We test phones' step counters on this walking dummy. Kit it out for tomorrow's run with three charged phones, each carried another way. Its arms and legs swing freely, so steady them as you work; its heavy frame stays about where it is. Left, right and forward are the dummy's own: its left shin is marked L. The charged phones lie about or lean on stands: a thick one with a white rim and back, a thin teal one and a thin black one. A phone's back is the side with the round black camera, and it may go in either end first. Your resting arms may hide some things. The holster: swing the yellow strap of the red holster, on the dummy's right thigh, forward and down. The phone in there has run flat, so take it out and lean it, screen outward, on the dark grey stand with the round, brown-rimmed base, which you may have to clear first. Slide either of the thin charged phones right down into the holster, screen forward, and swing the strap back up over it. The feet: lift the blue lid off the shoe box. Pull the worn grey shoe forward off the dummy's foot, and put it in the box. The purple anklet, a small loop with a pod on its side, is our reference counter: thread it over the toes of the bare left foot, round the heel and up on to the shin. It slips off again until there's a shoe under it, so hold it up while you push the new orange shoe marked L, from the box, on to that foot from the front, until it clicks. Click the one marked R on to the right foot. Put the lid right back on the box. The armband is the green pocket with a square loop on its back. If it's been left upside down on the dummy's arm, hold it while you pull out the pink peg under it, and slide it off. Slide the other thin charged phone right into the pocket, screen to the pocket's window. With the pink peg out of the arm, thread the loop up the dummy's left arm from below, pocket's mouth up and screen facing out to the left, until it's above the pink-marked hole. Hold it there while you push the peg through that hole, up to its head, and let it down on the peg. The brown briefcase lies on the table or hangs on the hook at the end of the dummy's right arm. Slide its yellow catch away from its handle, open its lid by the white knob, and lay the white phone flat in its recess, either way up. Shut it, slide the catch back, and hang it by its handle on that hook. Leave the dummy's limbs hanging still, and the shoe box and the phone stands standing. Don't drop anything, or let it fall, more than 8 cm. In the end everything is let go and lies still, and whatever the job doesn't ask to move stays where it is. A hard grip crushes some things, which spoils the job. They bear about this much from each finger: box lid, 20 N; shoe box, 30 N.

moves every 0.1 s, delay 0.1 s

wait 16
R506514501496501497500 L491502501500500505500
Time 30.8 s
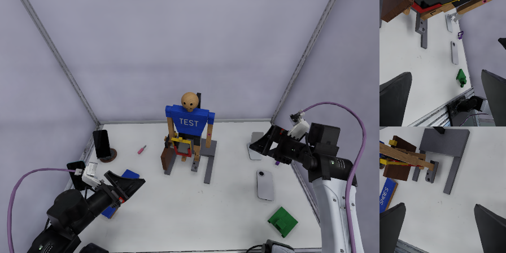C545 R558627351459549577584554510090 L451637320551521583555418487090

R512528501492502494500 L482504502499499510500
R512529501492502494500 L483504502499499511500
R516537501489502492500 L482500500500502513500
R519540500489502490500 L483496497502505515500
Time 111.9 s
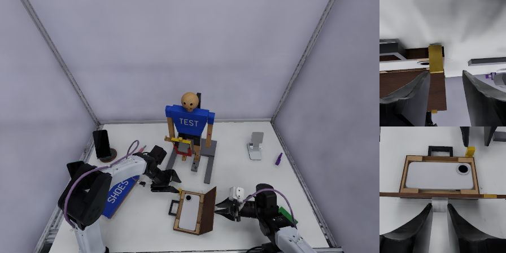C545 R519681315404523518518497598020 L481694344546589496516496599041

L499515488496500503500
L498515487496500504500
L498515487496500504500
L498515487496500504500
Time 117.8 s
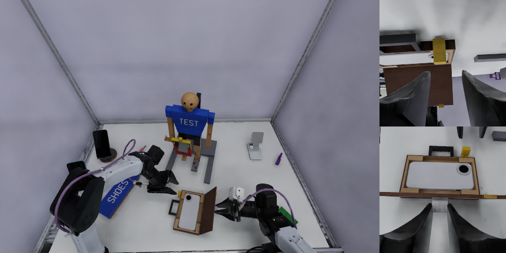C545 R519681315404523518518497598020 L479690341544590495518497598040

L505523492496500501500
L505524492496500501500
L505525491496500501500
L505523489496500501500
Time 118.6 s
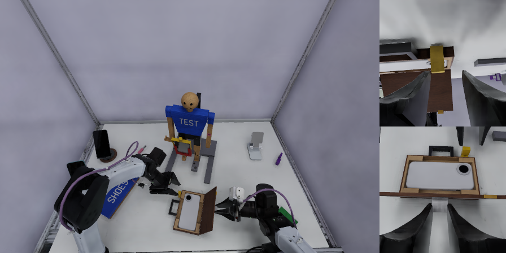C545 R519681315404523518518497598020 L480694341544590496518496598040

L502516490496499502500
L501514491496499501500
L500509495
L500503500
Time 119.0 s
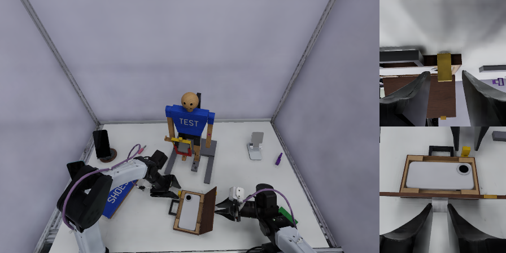C545 R519681315404523518518497598020 L481698338543590493518499598040

L501499501500500500460
L500499500500500500460
L500499500500501500475
L500499500500501500484
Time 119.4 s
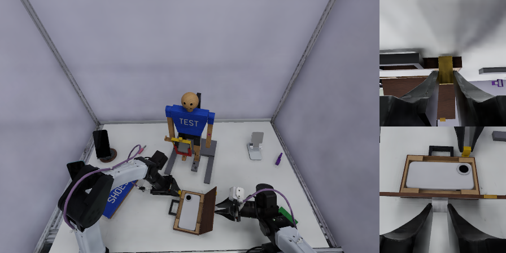C545 R519681315404523518518497598020 L481698339543590493517499598017

L500499500500501500484
L500499500500501500484
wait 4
L501499504
L502499508
L503499509
L503499509
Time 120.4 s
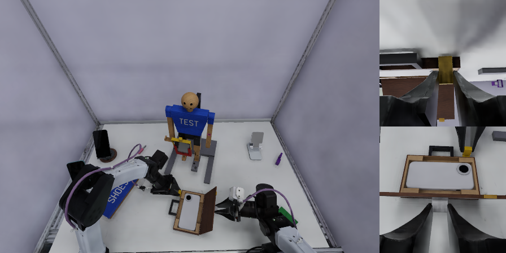C545 R519681315404523518518497598020 L481698340542590493518500598018

L503499508
L503499509
L503499507
L502499505
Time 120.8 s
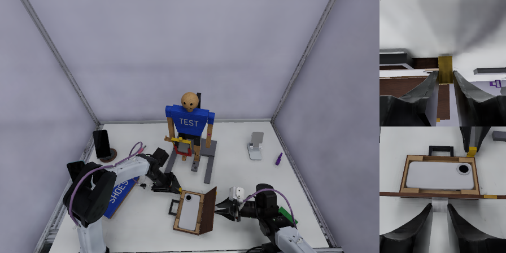C545 R519681315404523518518497598020 L482698342542590492518500598018

L502499504
L502499504
L502499504
L502499501
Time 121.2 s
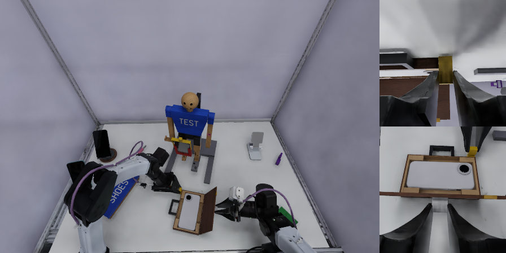C545 R519681315404523518518498598020 L482698342542590492519500598018

L501499499
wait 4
R490495502498500496500
R480490504497500492500
R471488507496500489500
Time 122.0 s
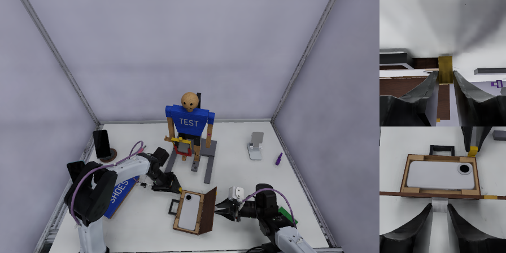C545 R518680315405525518517497598020 L482698342542590492519500598018

R467489509495501487500
R466493509494502487500
R465496510494502487500
R466500510494503487500
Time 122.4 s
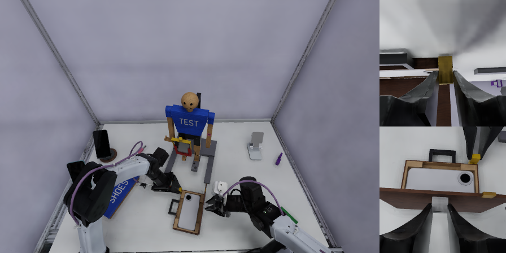C545 R508678317409539516516497599020 L482698342542590492519500598018

R466503510494503488500
R467507509495503487500
R469512509495503487500
R471516508495503487500
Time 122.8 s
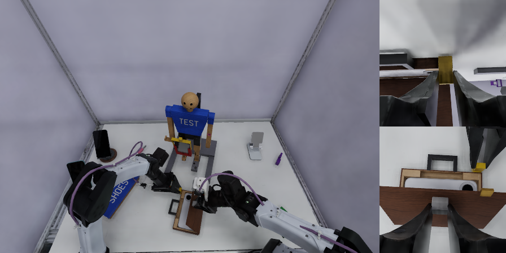C545 R497680319416553514516498599020 L482698342543590492519499598018

R472518508495503487500
R475521507495502487500
R477523507495502487500
R484516505496502491500
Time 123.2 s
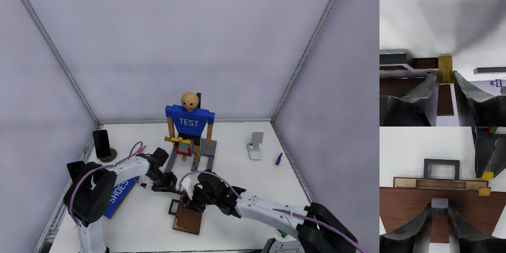C545 R489687321425565513516499599020 L482698342543590492518499598018

R487515504496502492500
R489513503497502493500
R489515503497501493500
R491511503497501495500
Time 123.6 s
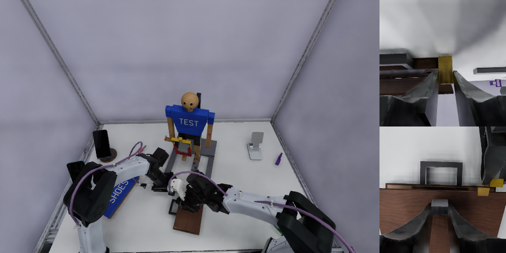C545 R486694321433573511517500599020 L482698342543590492518500598018

R492507503498501496500
R493505502498501497500
R492505502498501497500
R492505503498501498500
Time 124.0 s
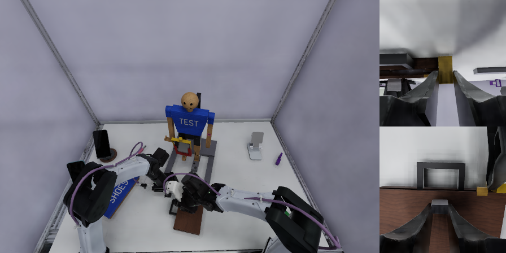C545 R485698322438578511517500599020 L482698342543590492518500598018

R492505503498501498500
R491505503498501498500
R491506503
R491506503
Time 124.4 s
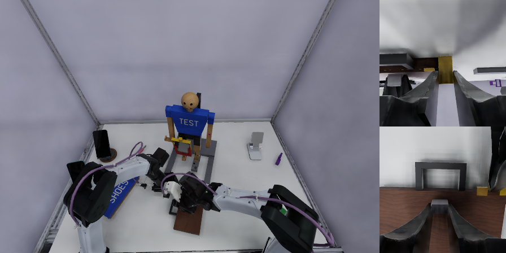C545 R485699322441580510517500599020 L482698342543590492518500598018

R491506503
R491506503
R491506503
R491506503
R491506503
R491506503
R491506503
R491506503
R491506503
R491506503
R491506503
R491506503
R491506503 L499499496
R491506503 L498500491
R491506503 L497500487
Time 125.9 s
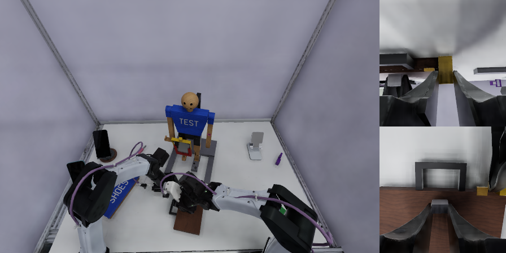C545 R485699322442581510517500599020 L482698342543590492518500598018

R491506503 L496500484
R492506503 L497500485
R493506503 L498500488
R493506503 L498500489
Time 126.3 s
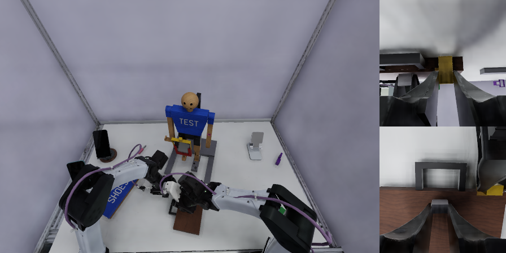C545 R485699322441580510517500599020 L481698338543590492519500598018

R493506503 L499500489
R493506503 L499500490
R493506503 L499500492
R493506503 L499500494
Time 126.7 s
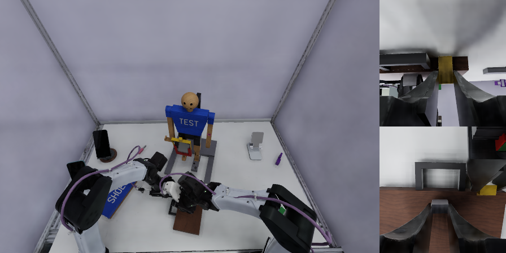C545 R484699321441580510517500599020 L480698337543590493518499598018

R493506503 L500500494
R494506503 L500500494
R494506503 L500500494499499500524
R494506503 L500500494499499500524
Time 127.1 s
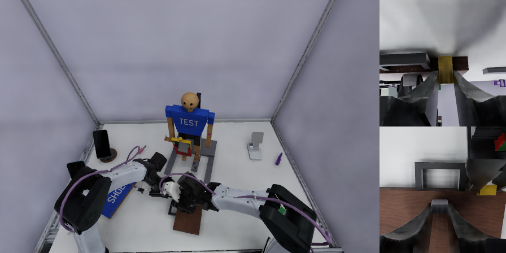C545 R484699321441580510516500599020 L480698336542590493518499598018

R494506503 L501500495499500500522
R494506503 L502502498
R494506503 L501504500
R494506503 L501505500
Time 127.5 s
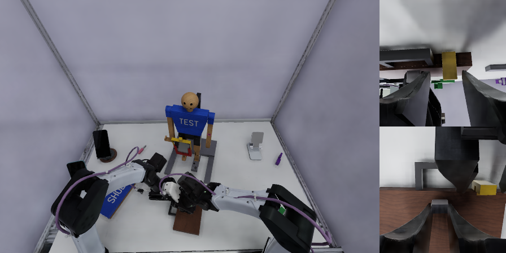C545 R484699321441580510516500599020 L480697335543590494519498598040

R494506503 L500505501
R494506503 L500504501
R494506503 L500504500
R494506503 L500504500
R494506503 L500503501
R494506503
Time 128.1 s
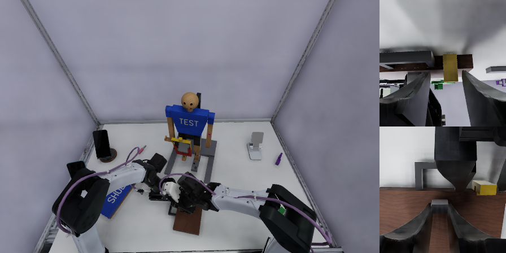C545 R484699321441580510516500599020 L480698335542590493519499598040

R494506503
R494506503 L501499502
R494506503 L501498502
R494506504 L501498502
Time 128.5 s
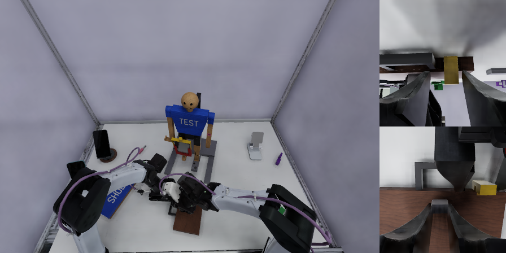C545 R484699321441580510516500599020 L480698335542590492518500598040

R494506504 L501499502
R494506503 L501499502
R494506503 L501499502
R494506503 L501499502
R494506503498502500490 L495487503
R494506503 L490476503
R494506503 L479468503
R494506504 L468461504
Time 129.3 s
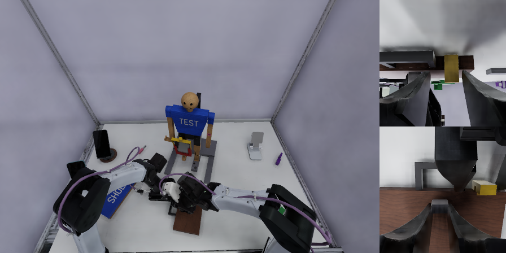C545 R484699321441580510516500599020 L479697335542590491518502598040

R494506503 L472468502
R494492503 L470478499
R494478503 L469489495501504500500
R504468506499504501490 L469492495502509501540
